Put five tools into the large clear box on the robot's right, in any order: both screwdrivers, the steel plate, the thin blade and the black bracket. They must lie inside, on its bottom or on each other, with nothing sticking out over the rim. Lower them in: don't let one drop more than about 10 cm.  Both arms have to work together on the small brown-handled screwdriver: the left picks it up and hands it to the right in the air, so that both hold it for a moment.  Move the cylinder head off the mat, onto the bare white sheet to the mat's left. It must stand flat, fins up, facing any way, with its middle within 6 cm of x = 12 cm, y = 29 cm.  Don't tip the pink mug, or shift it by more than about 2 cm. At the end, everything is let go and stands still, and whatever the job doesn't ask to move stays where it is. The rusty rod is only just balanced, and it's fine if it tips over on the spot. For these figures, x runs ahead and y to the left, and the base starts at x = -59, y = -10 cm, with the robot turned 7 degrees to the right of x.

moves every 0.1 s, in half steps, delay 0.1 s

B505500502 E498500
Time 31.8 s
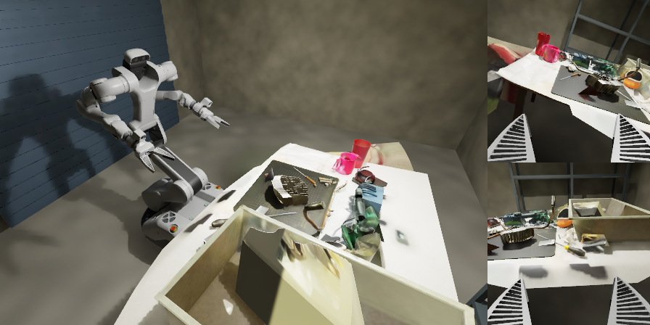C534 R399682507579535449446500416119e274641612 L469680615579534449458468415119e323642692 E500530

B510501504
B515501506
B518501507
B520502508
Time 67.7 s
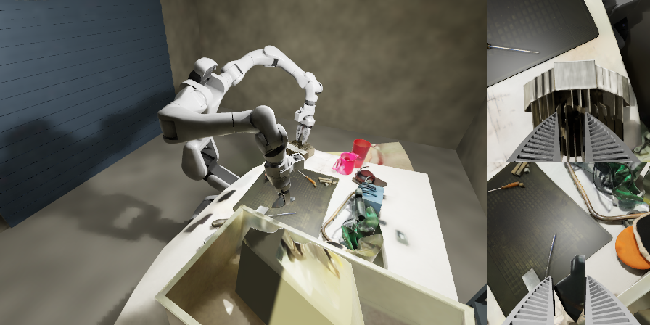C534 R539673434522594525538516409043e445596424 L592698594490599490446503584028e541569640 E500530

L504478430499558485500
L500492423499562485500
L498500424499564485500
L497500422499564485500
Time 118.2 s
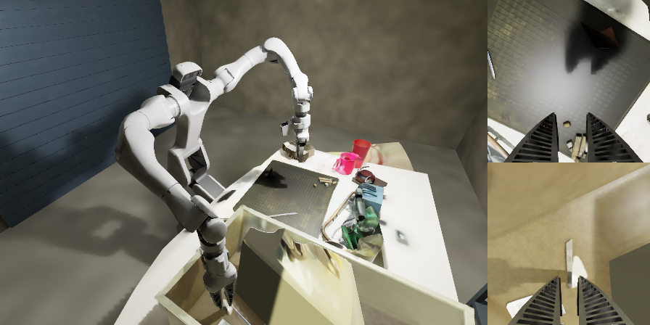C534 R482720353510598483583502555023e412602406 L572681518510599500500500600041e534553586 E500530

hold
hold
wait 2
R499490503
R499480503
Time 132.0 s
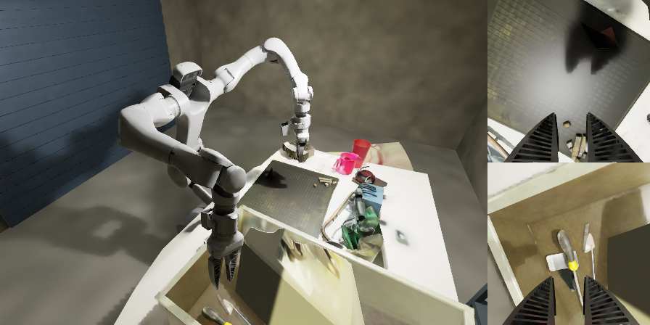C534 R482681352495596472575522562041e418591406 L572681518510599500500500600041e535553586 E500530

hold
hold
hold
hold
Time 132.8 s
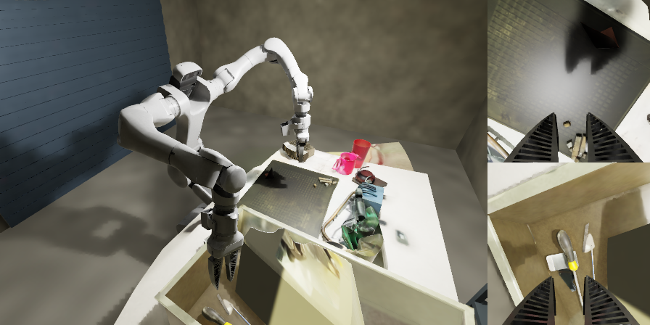C534 R482681352495596472575522562041e418591406 L572681518510599500500500600041e534553586 E500530

done
